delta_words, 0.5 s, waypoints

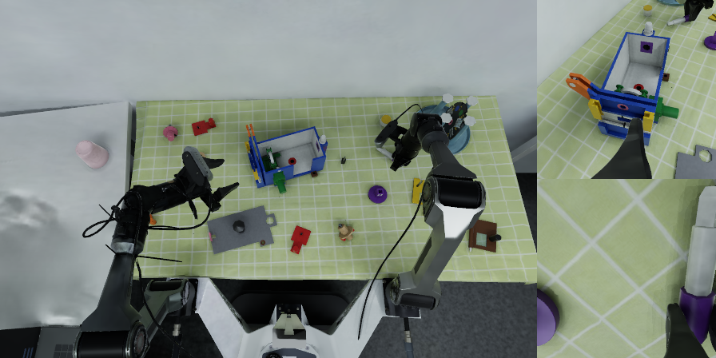R 353 977 397, 3 100 -4, 64 1 76, 20. L -145 747 274, 70 54 46, 52 5 -85, 64. Camera 999, -5 94 33, 100 6 0

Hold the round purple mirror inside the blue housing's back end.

R up 6 open 12 L tipaway 0 open 1
